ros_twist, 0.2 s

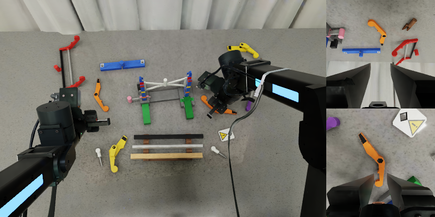R 434 -178 49, 12 9 -99, -67 74 -1, 23. L 398 238 151, 69 -2 -73, 3 100 0, 29. Camera 148 36 761, 37 -4 -93, -9 -100 0

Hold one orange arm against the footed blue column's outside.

right_twist: {linear: {x: 0.001, y: 0.001, z: 0.002}, angular: {x: 0.00, y: 0.00, z: 0.00}}
right_gripper: {position: 0.024}
left_twist: {linear: {x: 0.000, y: 0.000, z: 0.000}, angular: {x: 0.00, y: 0.00, z: 0.00}}
left_gripper: {position: 0.029}
